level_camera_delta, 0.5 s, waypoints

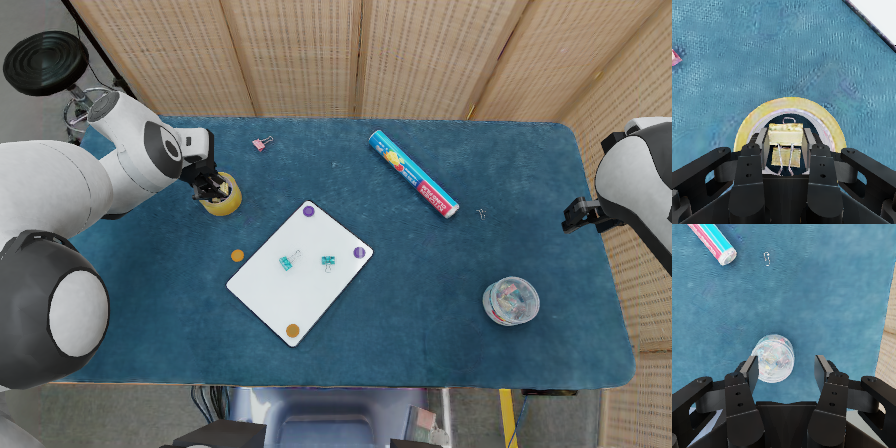R 432 570 225, 0 100 0, 100 0 2, 50. L -288 803 418, 30 95 4, 11 0 -99, 29. Camera 861, 1 93 37, 100 -1 0

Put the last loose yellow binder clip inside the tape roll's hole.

R500500500500500500501 L502474490500501501515
